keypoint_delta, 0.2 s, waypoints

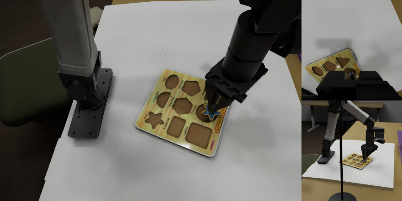R 102 374 196, 1 100 0, 67 0 -74, 6. Camera 409, -7 86 51, 100 9 0

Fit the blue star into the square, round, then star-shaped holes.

R497508503499500496490501505
